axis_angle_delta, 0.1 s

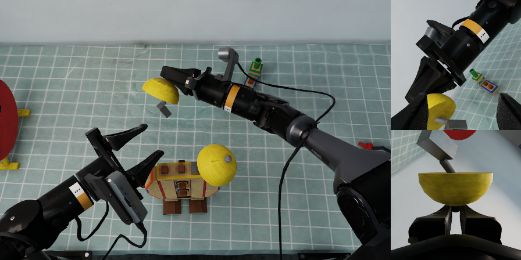R 381 55 258, 42 91 -3, -47 24 85, 10. L 211 82 296, 67 -72 -16, -64 -46 -62, 49. Camera -7 -3 852, 40 0 -92, 1 -100 0

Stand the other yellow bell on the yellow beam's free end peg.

right position: -1.7 3.0 1.1; rotation: -0.78 -0.62 -0.07 12.8; gripper: 0.0
left position: -2.7 3.3 -0.9; rotation: 0.74 -0.67 0.03 19.5; gripper: 5.0
